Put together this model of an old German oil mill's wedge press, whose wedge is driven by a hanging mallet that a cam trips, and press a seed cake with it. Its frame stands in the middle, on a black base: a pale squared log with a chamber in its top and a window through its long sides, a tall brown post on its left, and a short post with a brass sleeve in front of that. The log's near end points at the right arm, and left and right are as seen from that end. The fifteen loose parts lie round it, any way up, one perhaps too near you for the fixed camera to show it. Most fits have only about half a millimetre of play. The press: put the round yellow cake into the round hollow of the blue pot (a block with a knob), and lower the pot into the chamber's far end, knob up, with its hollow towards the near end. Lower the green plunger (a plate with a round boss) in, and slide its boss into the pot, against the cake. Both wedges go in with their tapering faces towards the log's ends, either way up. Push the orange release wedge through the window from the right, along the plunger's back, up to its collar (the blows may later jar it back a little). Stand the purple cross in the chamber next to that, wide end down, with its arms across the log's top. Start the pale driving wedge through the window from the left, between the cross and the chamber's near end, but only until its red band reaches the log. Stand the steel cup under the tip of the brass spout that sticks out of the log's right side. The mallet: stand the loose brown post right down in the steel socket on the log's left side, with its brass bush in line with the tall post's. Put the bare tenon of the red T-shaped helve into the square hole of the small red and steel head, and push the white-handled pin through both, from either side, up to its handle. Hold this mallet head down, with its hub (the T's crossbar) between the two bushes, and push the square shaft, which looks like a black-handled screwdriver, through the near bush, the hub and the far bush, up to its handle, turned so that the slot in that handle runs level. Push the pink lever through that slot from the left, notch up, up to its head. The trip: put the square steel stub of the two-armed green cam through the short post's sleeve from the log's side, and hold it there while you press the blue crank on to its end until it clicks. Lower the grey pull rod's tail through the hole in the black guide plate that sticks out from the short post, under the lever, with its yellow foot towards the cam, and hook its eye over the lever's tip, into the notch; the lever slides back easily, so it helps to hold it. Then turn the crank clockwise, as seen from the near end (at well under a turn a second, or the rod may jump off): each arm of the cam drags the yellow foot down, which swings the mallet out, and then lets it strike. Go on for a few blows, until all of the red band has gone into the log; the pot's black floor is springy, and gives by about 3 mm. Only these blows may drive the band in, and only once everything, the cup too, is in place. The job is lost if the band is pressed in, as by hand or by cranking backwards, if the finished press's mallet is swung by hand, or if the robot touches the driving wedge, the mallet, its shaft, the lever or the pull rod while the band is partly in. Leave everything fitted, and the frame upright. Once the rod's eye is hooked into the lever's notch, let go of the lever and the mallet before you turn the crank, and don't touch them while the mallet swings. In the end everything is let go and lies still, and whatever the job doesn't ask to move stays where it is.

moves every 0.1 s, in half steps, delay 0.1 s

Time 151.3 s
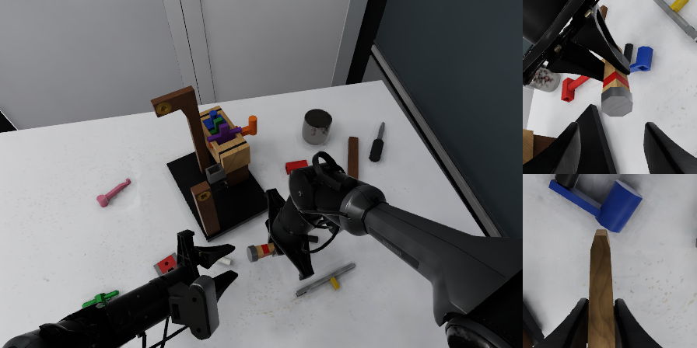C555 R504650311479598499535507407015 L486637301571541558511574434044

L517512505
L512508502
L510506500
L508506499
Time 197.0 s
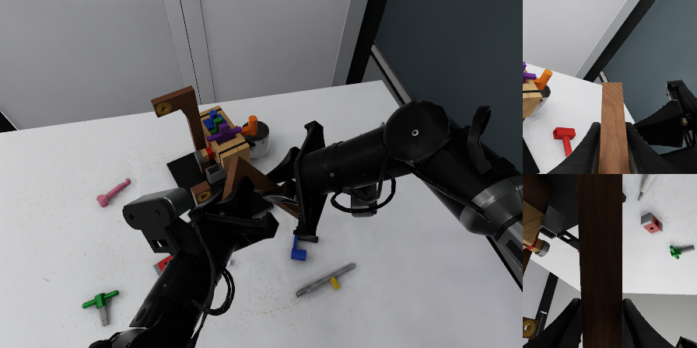C555 R500605317434573521486515402024 L491592311534515593578440481014

L500500500500500500488
L500500500500500500488
R500502500500500500514
R500502500500500500514
R500502500500500500511
L498496500
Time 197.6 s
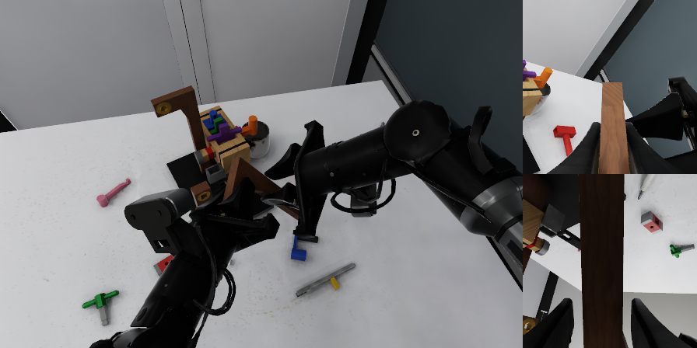C555 R499604317434572521485515402036 L491593311534515593578440481014

L498494500
L498494502
R511494496 L496494501
R519486493 L498494502
R523480494 L498494500
R519484497 L498494500
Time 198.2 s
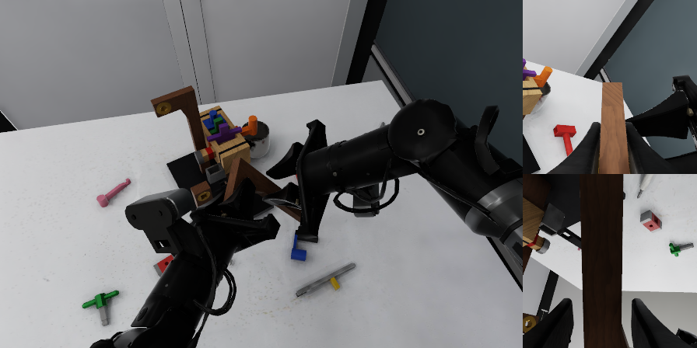C555 R500603317434572521485515402036 L491593311534516593578440481014

R518488499 L498494500
R518490499 L498496502
R520488499 L498496502
R520488499 L498496500
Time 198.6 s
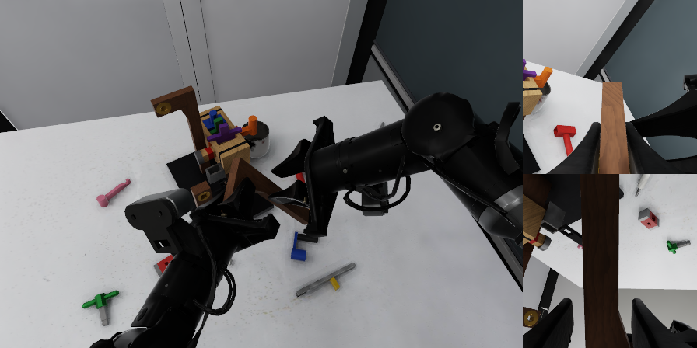C555 R502601316433572520486514402036 L491593311534515593578440481014

R520488499
R520490499
R516494501
R512496502
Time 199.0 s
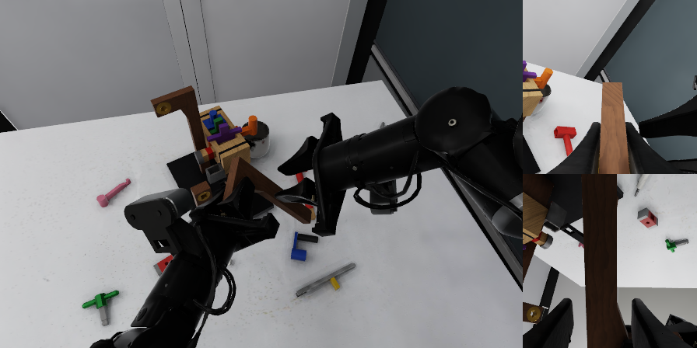C555 R504599315433572520485514402036 L491593312534515593578440481014

R508500503
R508500503
R508500503
R508500503
R506500503
